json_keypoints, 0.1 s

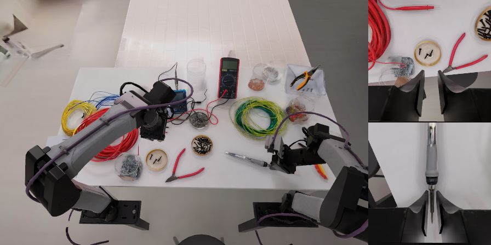R 170 -288 28, 16 61 -77, 95 -32 -6, 13. L 228 143 146, 29 -4 -96, -15 -99 0, 23. Camera -99 26 843, 49 3 -87, 2 -100 -2
{"right": {"points": [150.8, -361.4, 120.4, 154.0, -282.4, 28.6, 185.6, -293.0, 26.6]}, "left": {"points": [193.3, 147.9, 260.2, 225.3, 121.8, 145.5, 231.7, 164.2, 145.7]}}

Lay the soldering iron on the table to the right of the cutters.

{"right": {"points": [142.0, -355.8, 114.5, 147.4, -274.0, 26.3, 166.8, -280.2, 24.0]}, "left": {"points": [193.3, 148.0, 260.3, 225.2, 121.8, 145.6, 231.7, 164.1, 145.7]}}
